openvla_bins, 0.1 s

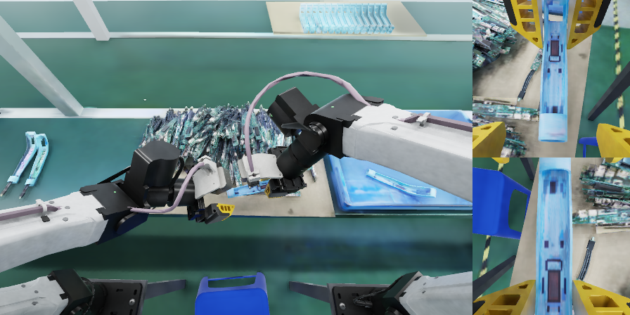R 73 64 491, -37 52 77, -22 -85 47, 24. L -23 82 485, 83 10 56, 22 85 -48, 66. Camera 559, -1 -49 -87

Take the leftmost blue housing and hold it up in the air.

128 128 128 127 128 129 44 129 129 127 127 130 129 178
